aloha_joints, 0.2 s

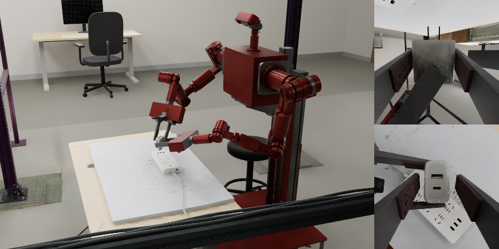R joints 149 -95 -123 -83 32 100 4, 454 -41 146, 39 36 -85, 67 -74 0, 46. L joints -78 -114 131 -104 0 38 -153, 453 -36 127, 65 -71 -27, 73 68 -1, 47. Camera 938 1679 870, -32 -88 -34, -94 34 0
[-1.361, -1.993, 2.280, -1.815, 0.002, 0.661, -2.673, 0.50, 2.600, -1.653, -2.141, -1.442, 0.566, 1.750, 0.074, 0.49]

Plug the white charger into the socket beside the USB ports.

[-1.366, -1.994, 2.283, -1.818, -0.001, 0.662, -2.673, 0.04, 2.595, -1.653, -2.145, -1.432, 0.565, 1.737, 0.071, 0.02]
